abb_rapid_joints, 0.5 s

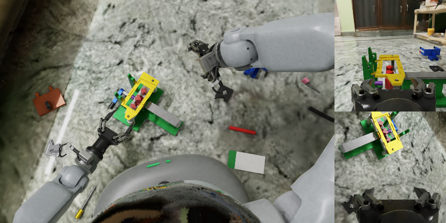R joints 59 51 -123 108 38 -17 -15, 484 -176 330, 31 22 -92, 88 31 37, 89. L joints 57 -47 28 -72 -34 -34 6, 401 103 144, 69 -68 -26, -70 -71 1, 83. Camera 115 -5 1261, 24 -5 -97, -20 -98 0
T_ROB_R: MoveAbsJ [58.7,51.5,-122.9,107.8,38.0,-17.1,-15.2], vmax, fine, tool0;
T_ROB_R: g_MoveTo 88.8;
T_ROB_L: MoveAbsJ [57.1,-47.0,28.5,-72.2,-33.9,-33.9,5.8], vmax, fine, tool0;
T_ROB_L: g_MoveTo 83.3;

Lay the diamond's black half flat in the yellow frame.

T_ROB_R: MoveAbsJ [53.8,45.8,-124.0,103.9,31.8,-0.2,-11.2], vmax, fine, tool0;
T_ROB_R: g_MoveTo 89.1;
T_ROB_L: MoveAbsJ [62.3,-35.3,26.7,-84.2,-39.5,-24.2,2.7], vmax, fine, tool0;
T_ROB_L: g_MoveTo 82.9;
